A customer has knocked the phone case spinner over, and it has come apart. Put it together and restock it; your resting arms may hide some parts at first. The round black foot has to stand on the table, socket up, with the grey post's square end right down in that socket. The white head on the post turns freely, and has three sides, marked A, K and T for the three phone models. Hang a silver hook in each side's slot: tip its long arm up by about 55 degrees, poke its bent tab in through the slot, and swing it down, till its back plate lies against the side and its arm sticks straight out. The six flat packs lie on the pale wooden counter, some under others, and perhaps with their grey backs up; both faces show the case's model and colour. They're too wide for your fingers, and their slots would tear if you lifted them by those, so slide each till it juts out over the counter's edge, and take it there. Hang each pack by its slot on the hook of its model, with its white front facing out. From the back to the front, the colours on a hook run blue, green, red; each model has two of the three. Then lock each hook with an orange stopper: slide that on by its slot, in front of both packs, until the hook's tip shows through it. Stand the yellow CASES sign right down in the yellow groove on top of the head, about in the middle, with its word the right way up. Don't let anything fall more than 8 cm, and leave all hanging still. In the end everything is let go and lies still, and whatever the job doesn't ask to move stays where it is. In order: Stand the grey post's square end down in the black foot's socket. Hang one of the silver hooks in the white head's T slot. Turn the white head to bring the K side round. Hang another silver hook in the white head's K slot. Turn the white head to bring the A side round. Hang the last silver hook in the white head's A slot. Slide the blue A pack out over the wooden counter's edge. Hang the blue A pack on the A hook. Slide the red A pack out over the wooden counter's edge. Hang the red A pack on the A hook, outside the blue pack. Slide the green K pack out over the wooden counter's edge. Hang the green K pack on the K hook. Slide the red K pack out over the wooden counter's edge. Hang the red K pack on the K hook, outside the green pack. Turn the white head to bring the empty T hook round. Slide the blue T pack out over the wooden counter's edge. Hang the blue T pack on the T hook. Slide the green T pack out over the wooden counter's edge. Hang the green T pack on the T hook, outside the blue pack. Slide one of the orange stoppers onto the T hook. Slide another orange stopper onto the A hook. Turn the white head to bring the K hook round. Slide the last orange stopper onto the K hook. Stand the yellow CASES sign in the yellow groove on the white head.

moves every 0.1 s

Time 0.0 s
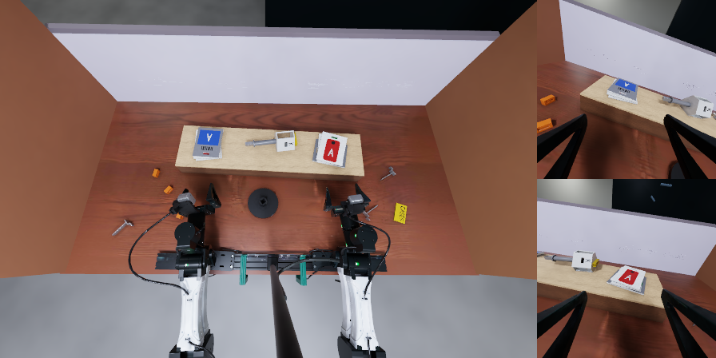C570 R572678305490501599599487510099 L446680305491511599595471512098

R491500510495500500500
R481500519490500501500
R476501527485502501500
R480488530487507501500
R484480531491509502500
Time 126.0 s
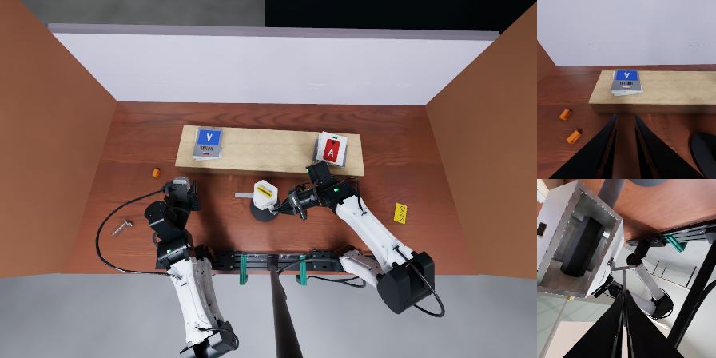C570 R511673281411538475540543419004 L441674308504537593600500496020

R498497504
R498498503
hold
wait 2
R501502498501500501497
R502504495503500502497
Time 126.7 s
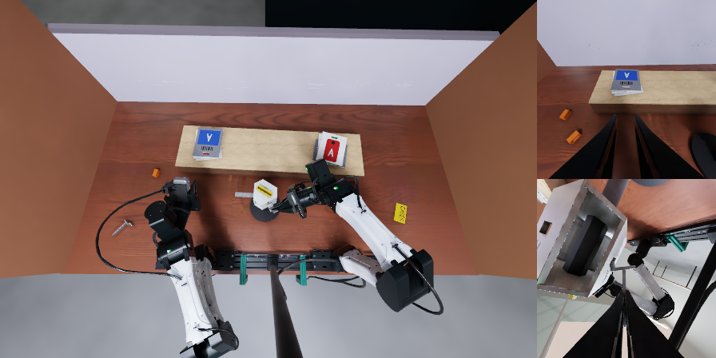C570 R510672283411538476540543419004 L441674308504537593600500496020

R503505495505500503497
R504505493505500503497
R504505493505500503497
R504505494505499503497
R504506494505499503497
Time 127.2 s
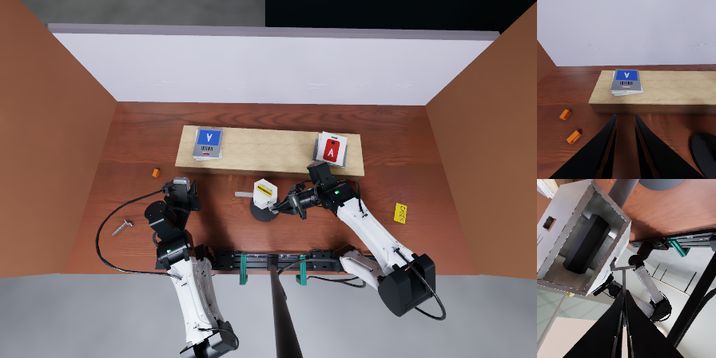C570 R511673282409536478539550423004 L441674308504537593600500496020

R503506494506499503497
R504506493507499503497
R504506493506499503497
R504506494507499503497
R504506494507499504497
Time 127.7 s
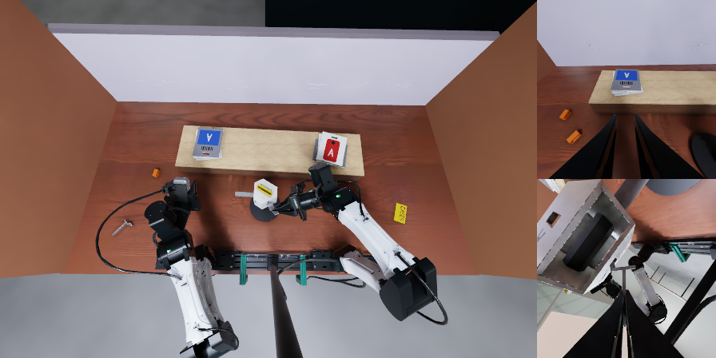C570 R511674282408535481537558427004 L441674308504537593600500496020

R504506494507499504497
R503506494506499504497
R503506494506500503497
R503506494506500503497
R503506494506500503497
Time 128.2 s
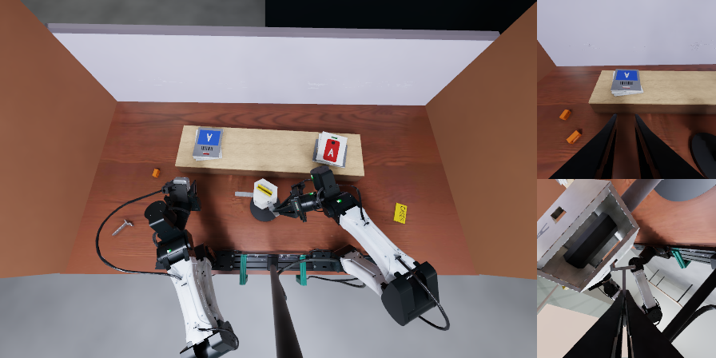C570 R511675282407532483535566433004 L441674308504537593600500496020

R503506494505500503497
R503506494505500503497
R503506494505500503497
R503506494505500503497
R503506494505500503497
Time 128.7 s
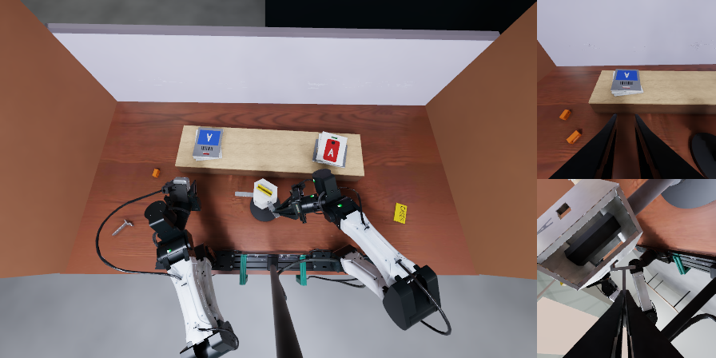C570 R511676281405529486532572439004 L441674308504537593600500496020

R503506494505500503497
R503506494505500503497
R503506495505500503497
R503506495505499503497
R504506494505499503497
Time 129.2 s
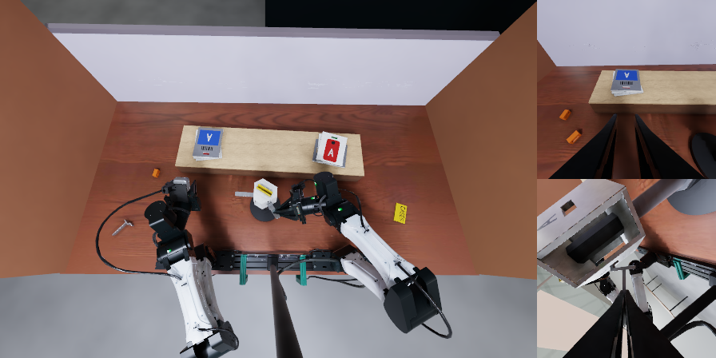C570 R512676281404527488529578444004 L441674308504537593600500496020

R504507494506500504497
R503508494508500505497
R503508494508500505497
R503508494508500504497
R503508494508500504497
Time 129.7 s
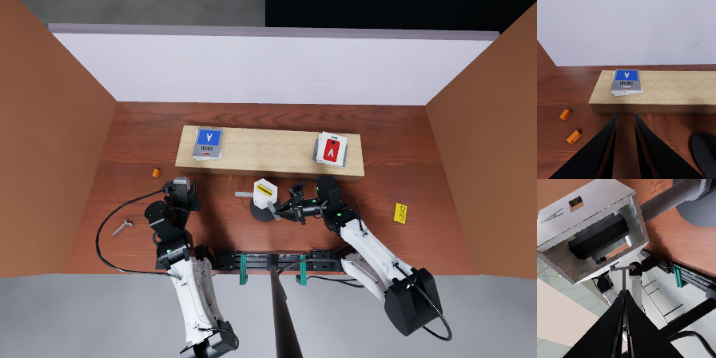C570 R512678281403522491523586455004 L441674308504537593600500496020

R503508495508500504497
R503508495508500504497
R503509495508500504497
R503509495508500504497
R503509495507500504497
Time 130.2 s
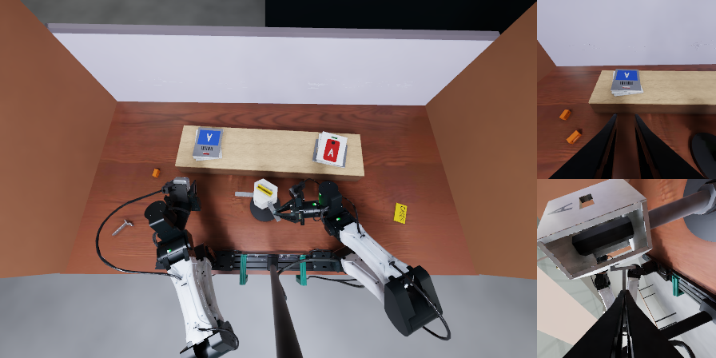C570 R512679281402516493518593467004 L441674308504537593600500496020

R503509495507499504497
R503510494505499503497
R503510494504499503497
R503509494
R503509494
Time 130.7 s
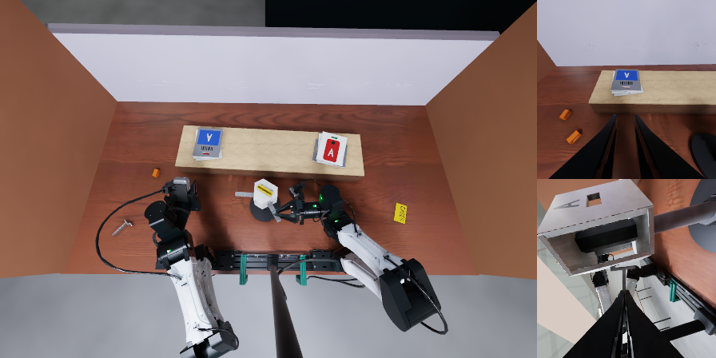C570 R512680281401512494513596475004 L441674308504537593600500496020

R501506497
R500505500
R500504500
R500504500
R501502501
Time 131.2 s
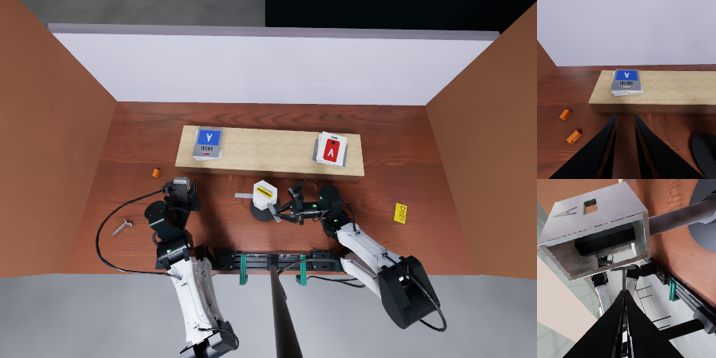C570 R512681281401512493513596474004 L441674308504537593600500496020

R501502501
R501502501
R501502501
R500502501
R500502501
R501502501
R500502501
R500502501
R500502501
R500502501
R501502501
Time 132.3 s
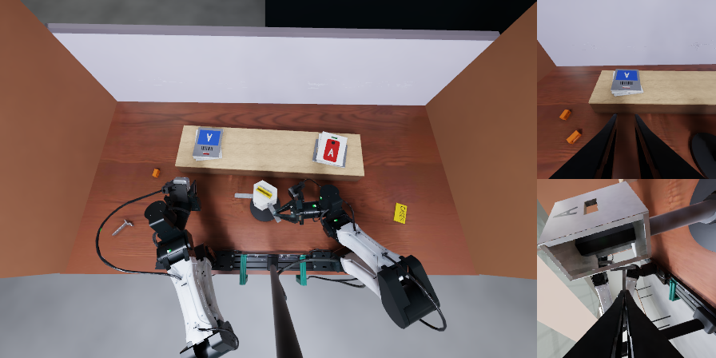C570 R512681281401512492513596474004 L441674308504537593600500496020

R501502501
R501502501
R500502501
R501502501
R501502501
R501502501
R500502501
R501502501
R501502501
R501502501
R500502501
R500502500
R501501501499502499525
R501501501499501499525
R501500501500501499516
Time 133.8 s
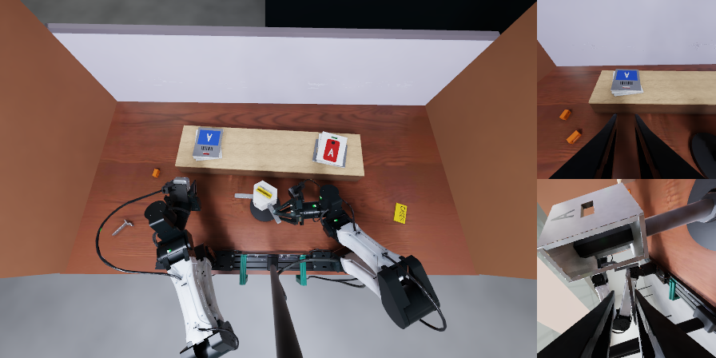C570 R512682280401512492514595472027 L441674308504537593600500496020

R501499501
R501497502
R500496502
R500496501
R500496501
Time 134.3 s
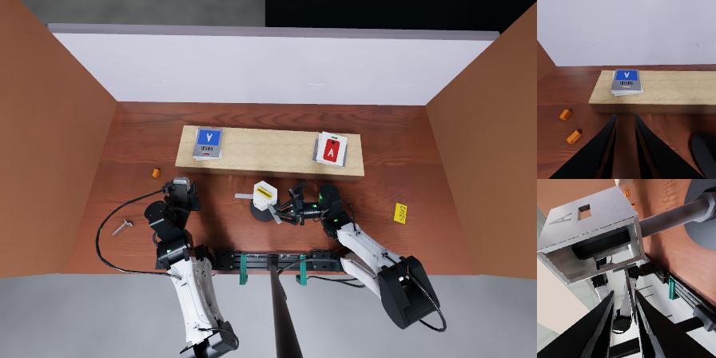C570 R512682280401513493514595472027 L441674308504537593600500496020

R500496501
R500497501
R500497501
R500497501
R500497501
R500497501
R500497502
R499498502
R500499502
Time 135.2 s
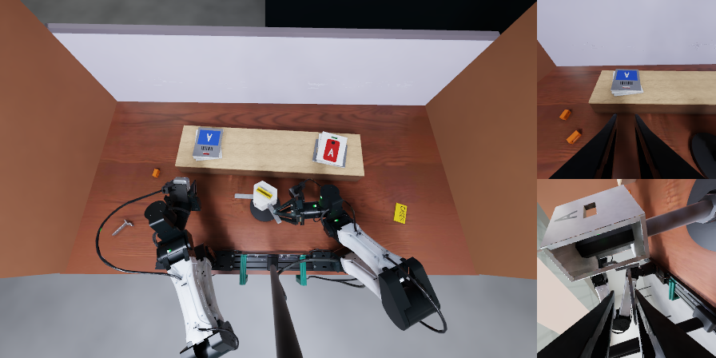C570 R512681281401513493514595473027 L441674308504537593600500496020

hold
hold
R499502501 L503499501498500496536
R499504501 L507498502495499491536
R501507502 L512496503492498486517
R504510502 L515487505491497484500
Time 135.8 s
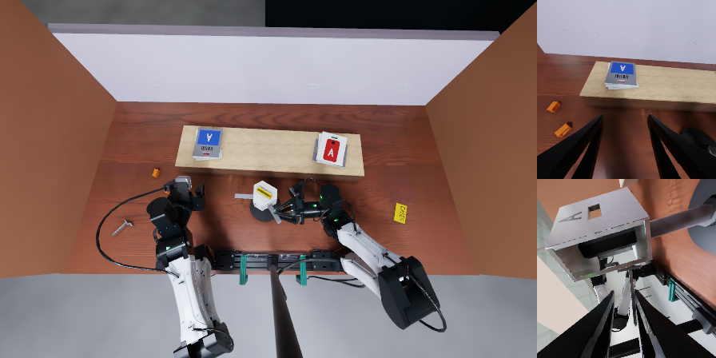C570 R512681281401512494513596475027 L445677308509545589599490496055

R509509504 L516483505490495482500
R513507504 L516483505489493482500
R515504507501501499500 L516484504488491482500
R516499510507502500500 L516485503488490482500
R516495515514505499500 L516485502487488483500
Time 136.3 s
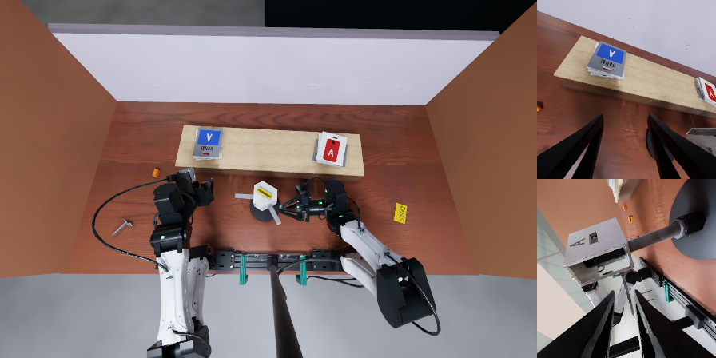C570 R519684286401515500515595472027 L453675308517560578594466505055

R516493518519507498500 L517485501486488484500
R516493521523510497500 L518484501485487486500
R518495523523512495500 L518483500485486487500
R520498524522514493500 L518483499485484489500
R521499525521515491500 L518483498485482490500
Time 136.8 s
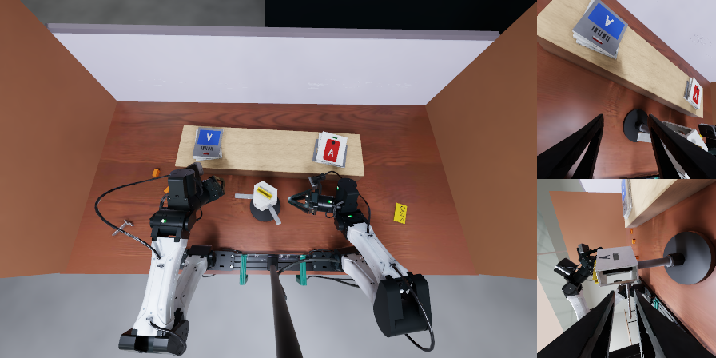C570 R526681294403518519517598494027 L464672306521577561586456527055

R523498525521515489500 L519483497485481492500
R524498525521515488500 L519483496485480494500
R526497524522515487500 L521480495486478496500
R527498523521515486500 L523480495487477498500
R528498520519515486500 L528481497488478496500
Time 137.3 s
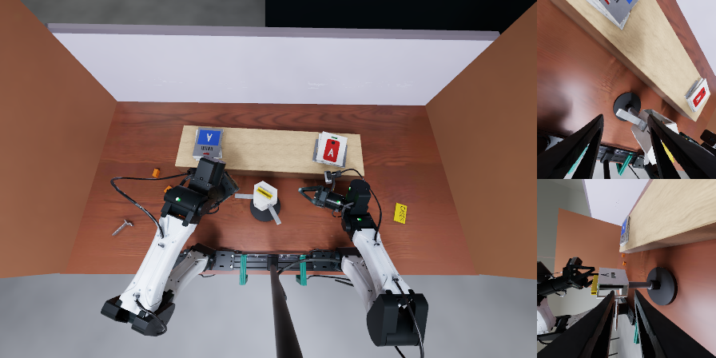C570 R536680302413524542532594514027 L475669301515590540577464553055

R527498519518514486500 L532482500490478494500
R521499515513511488500 L525485502494482494500
R520500512511510488500 L528488501494484494500
R521500512511510488500 L533489499492486493500
R522498512511510488500 L537489499491487492500
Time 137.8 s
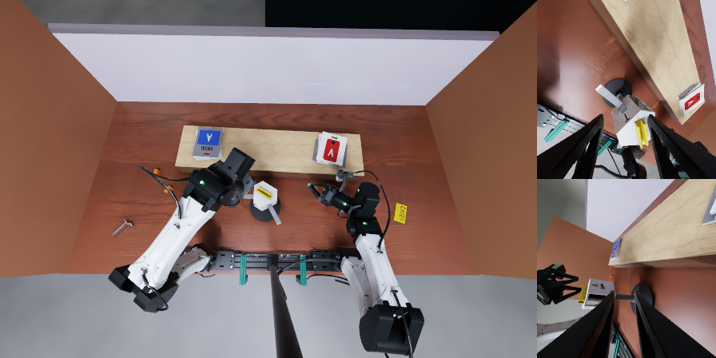C570 R545680307424527559548585523027 L489665300514595529564469570055

R525498511511511487500 L539494496489487493500
R528498511512512485500 L542496492488487493500
R523497509510510487500 L533497493490489494500
R525498508510510485500 L523503495491491498500
R529498508510512483500 L516508496490493501500
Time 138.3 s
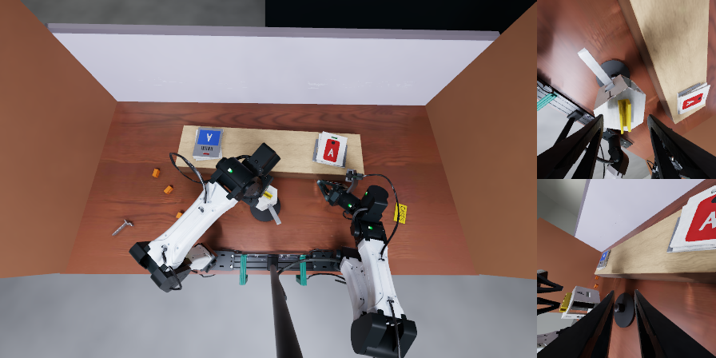C570 R555679310437531572564572525027 L501666298514598517554478581055

R535497508511513480500 L512512497491496504500
R537496507511514479500 L508513499492497504500
R537496505510514478500 L505505499496499502500
R537497502509514477500 L504499500
R538497500508514476500 L504496499
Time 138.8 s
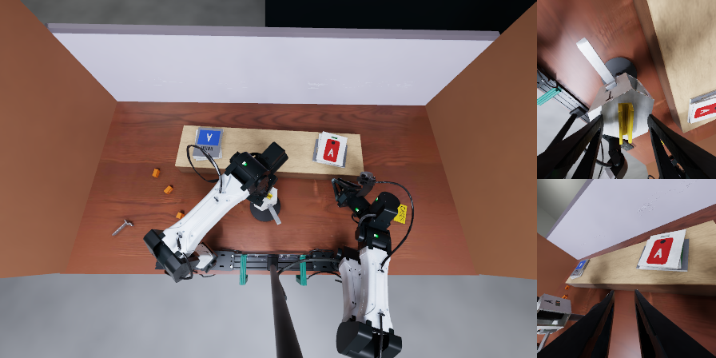C570 R569677311460533586585549520027 L503671298509599510552487584055

R539496499507514476500 L503496499
R539497497505514475500 L503496499
R537497495504513476500 L503496499
R527497496503510482500 L503496499
R523498496501508484500 L503496500
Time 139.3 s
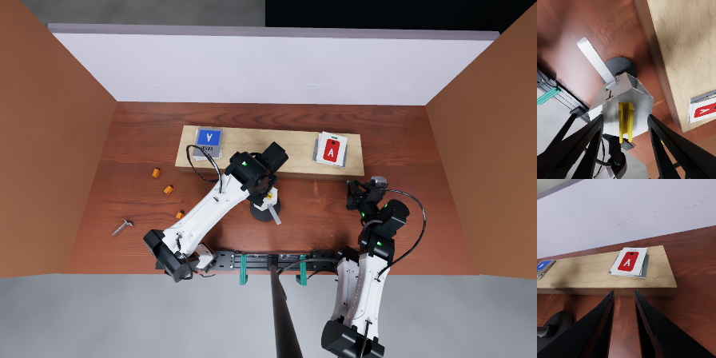C570 R581676309484535592597523508027 L503671298509599510552487584055

R520499495500508486500 L503497500
R520498495500508487500 L502499500
R518497496501507489500
R513499497500505492500
R511500497500504494500
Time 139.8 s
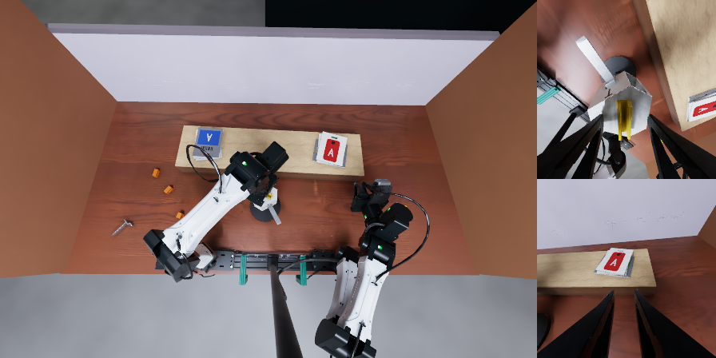C570 R587675307496536593600509501027 L503670298510599510552487584055

R510500497499504494500
R511499497499505494500
R511499497499505494500
R511498496500505494500
R508499497500504496500
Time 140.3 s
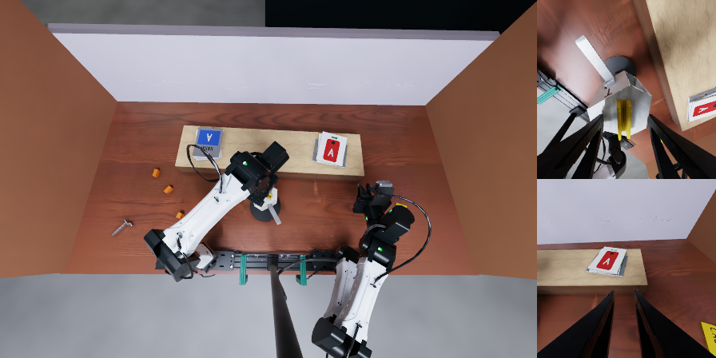C570 R590675305502537593600502497027 L504670298510599510553487584055

R505499499500503497500
R504501500
R503501500
R502501500
hold
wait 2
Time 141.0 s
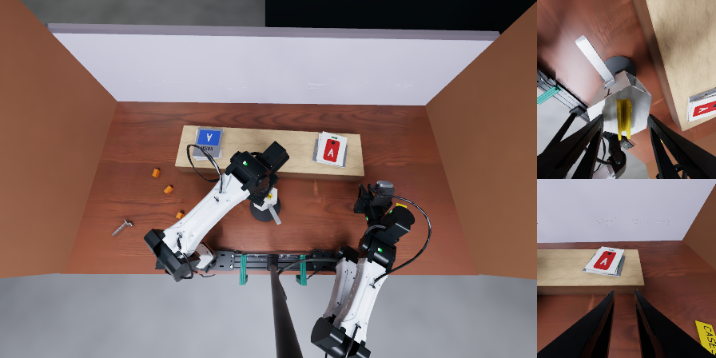C570 R591675305504537593600500495027 L504670298510599510553487584055

hold
hold
hold
hold
hold
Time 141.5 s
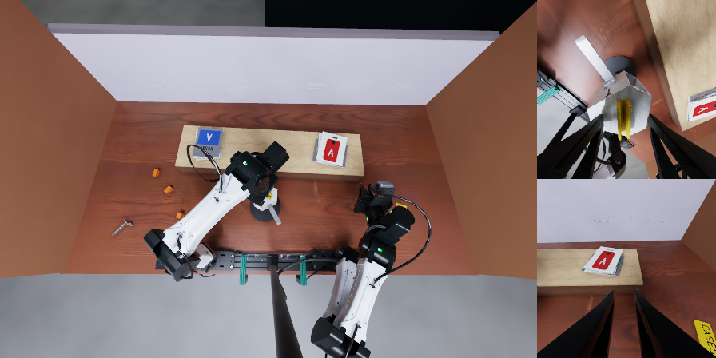C570 R592675305505537593600499495027 L504670298510599510553487584055

L501500497500500500464
L501501494500499500464
L501501495500499500483
L499500496
L498500498501507501500
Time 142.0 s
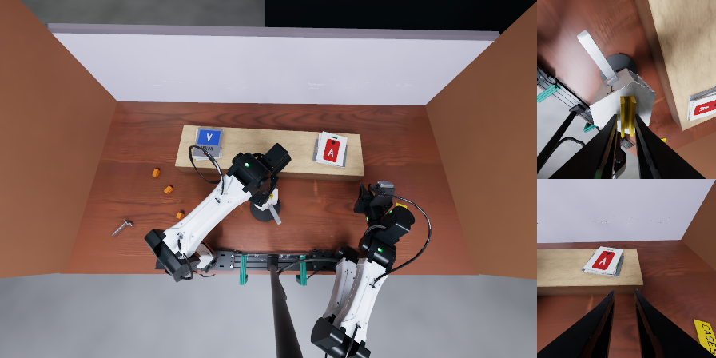C570 R592675305505537593600500494027 L505670297510599509552487584020

L498500498502515502500
L497500498503530504500
L497500498504542505500
L498500499506552506500
L498500500507558506500
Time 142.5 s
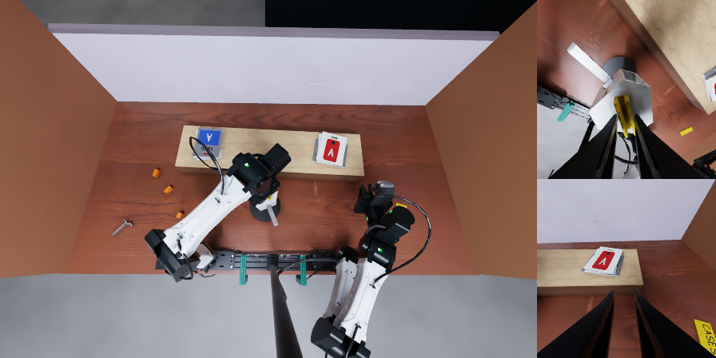C570 R592675305505537593600500494027 L505670296509599509581487557020

L498500500507562506500
L498500500507564507500
L497500500507565507500
L497500501508565507500
L498500501507562507500
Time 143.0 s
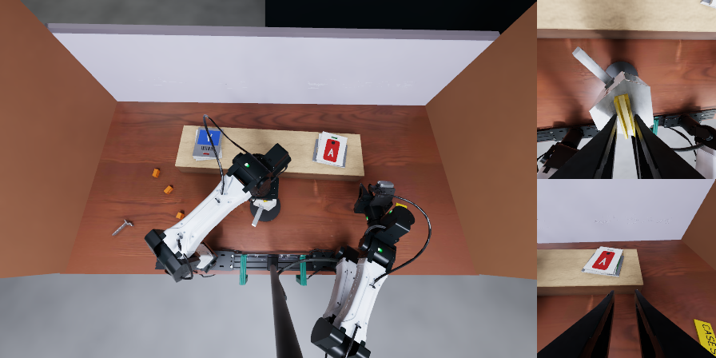C570 R592675305505537593600500494027 L505670296510599509599492485020

L497500501507558506500
L497500501506551505500
L497500501505544505500
L497500501504535504500
L498500502504528503500
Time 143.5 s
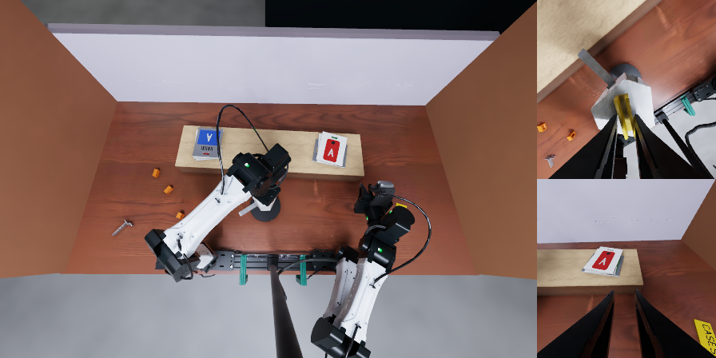C570 R592675305505537593600500494027 L505670295510599509576498435020

L498500502503514502500
L497500502501503501500
L497496502501495499500
L497493502502491497500
L498483502506492493500
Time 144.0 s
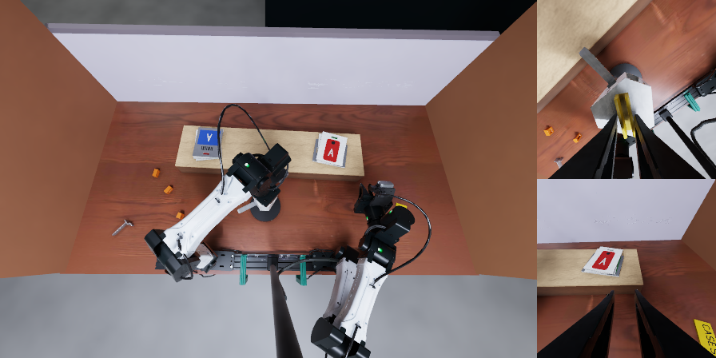C570 R592675305505537593600500494027 L505670295510599509574499433020

L498474502509494491500
L498469502512497489500
L498468503512498488500
L498477503509499492500
L499486503506499495500
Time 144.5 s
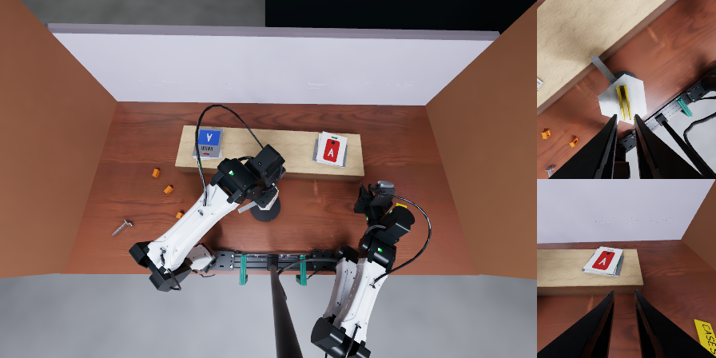C570 R592675305505537593600500494027 L504662295519596518576497435020

L499492503504499497500
L499493503504499497500
L499493503504499497500
L499493503504499497500
L498493503503499498500
L498493503503499498500
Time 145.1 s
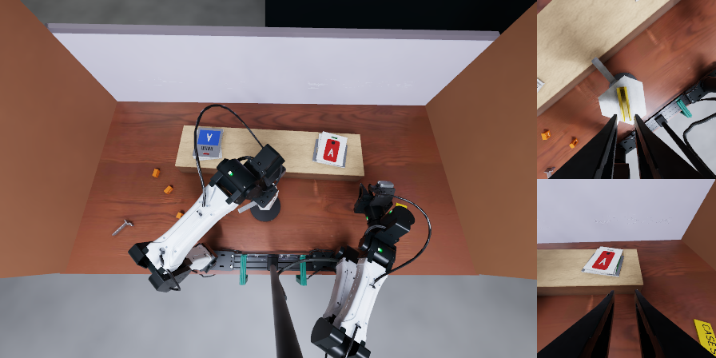C570 R592675305505537593600500494027 L505662295520596519576497435020

L498494502503499498500
L498494502503499498500
L498495502503499498500
L499495502502499498500
L499496501
L499496501
L498496501
L498496501
L498496501
L498496501
L499496501
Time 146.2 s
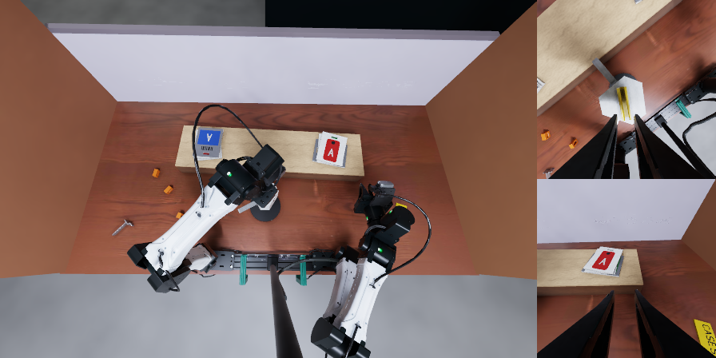C570 R592675305505537593600500494027 L505661295521596520576497435020

L499497501
L499498502
L499499502
L499499501
L499499502
L499499502
L492501508500495499525
L484502515499490498525
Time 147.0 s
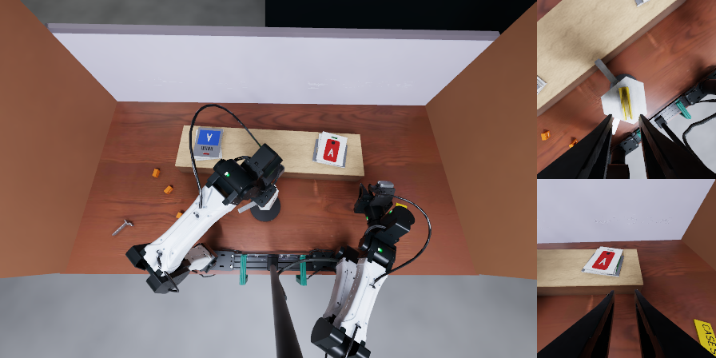C570 R592675305505537593600500494027 L503660297521595521578497437038

L474505522498484497512
L469509523497481497500
L476510514496486498500
L477513514495485498500
L474514517494483497500
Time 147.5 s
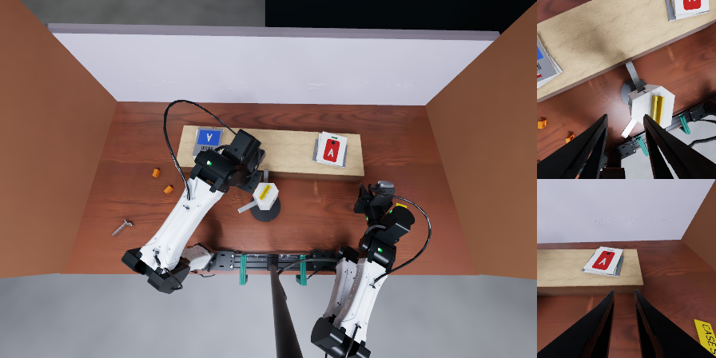C570 R592675305505537593600500494027 L492661306519595526590493457044

L478513513495485498500
L478515515494484499500
L476517518493482499500
L468521524492477499500
L467523525492476499500
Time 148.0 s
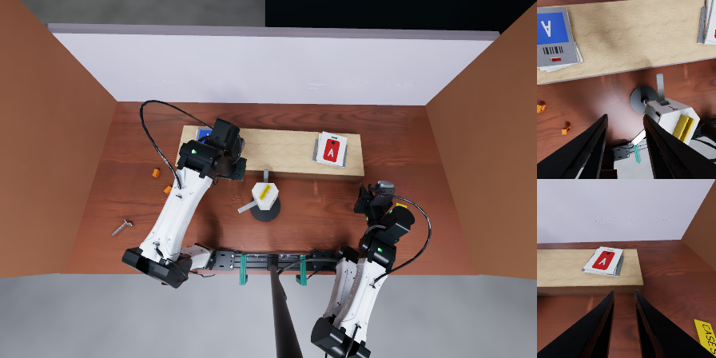C570 R592675305505537593600500494027 L480663315515595527598490482044

L479519516494483499500
L478519514494484499500
L472520515493481499500
L476520512493484500500
L474521512493484499500
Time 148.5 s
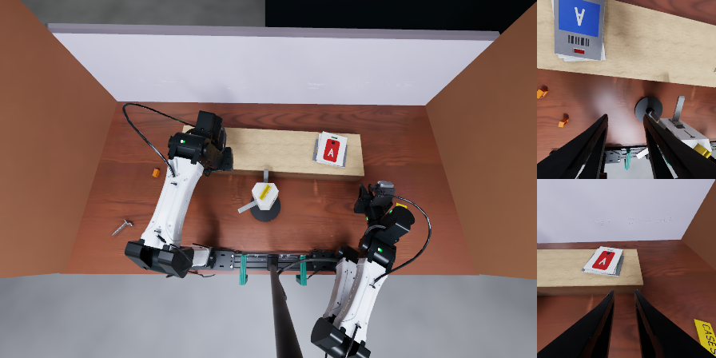C570 R592675305505537593600500494027 L470667321510596526599488506044

L470520513494482499500
L473520510494484499500
L472521509493483499500
L468522509493481499500
L472521508493484499500
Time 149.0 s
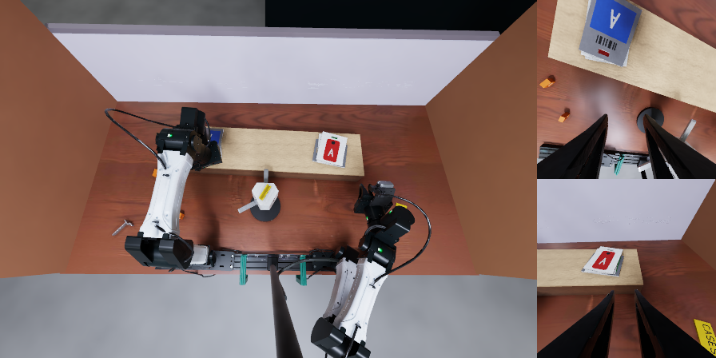C570 R592675305505537593600500494027 L458670326506597525595486529044

L470521507493483499500
L466521507494482499500
L471518506495484499500
L469519504495483499500
L465520503494482499500
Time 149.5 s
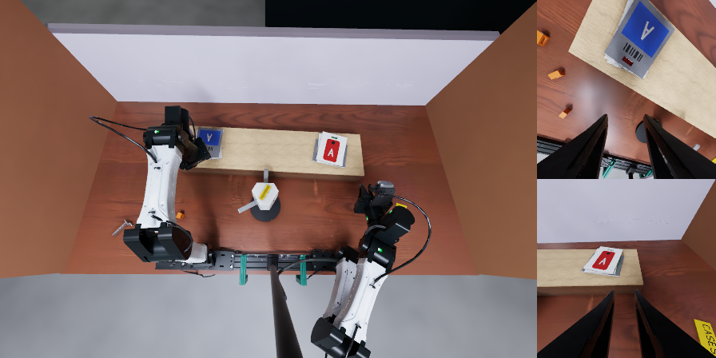C570 R592675305505537593600500494027 L446673329503597523586486550044

L469520502494484499500
L467521501494483499500
L464520500495482499500
L467518499495484499500
L466520497494483498500
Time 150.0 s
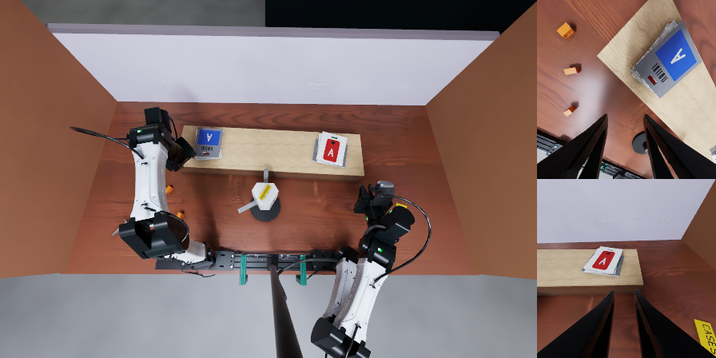C570 R592675305505537593600500494027 L433677330500598520572486568044

L464521496494481498500
L468519497495484499500
L466519495496483499500
L464519493496482498500
L467519492495483498500
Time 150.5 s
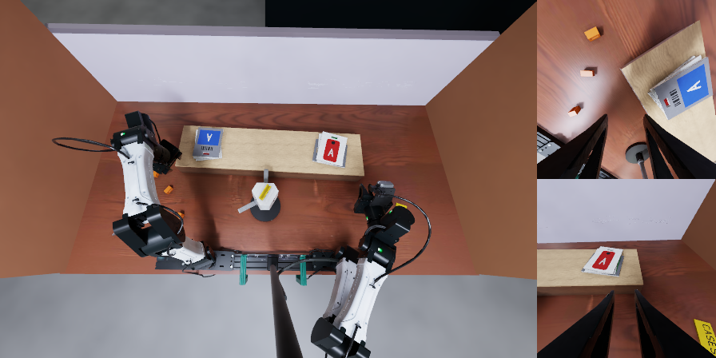C570 R592675305505537593600500494027 L419681328497598518553486583044

L467521490494483498500
L465521489495482498500
L468519490496483498500
L467520487495482498500
L466521485495482498500
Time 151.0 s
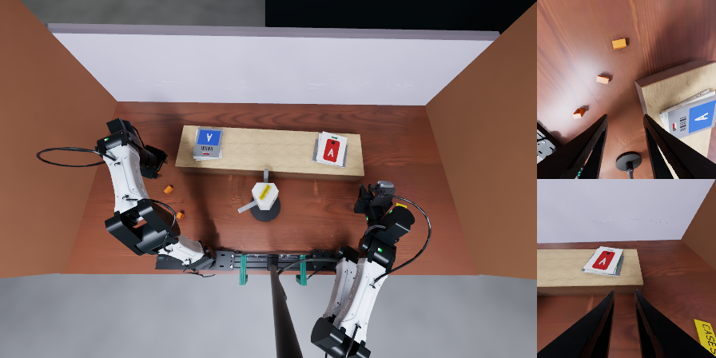C570 R592675305505537593600500494027 L406685324496599515533487594044

L469520485495484498500
L467520483495483498500
L466521481495482498500
L469520483495483498500
L469520480495482498500
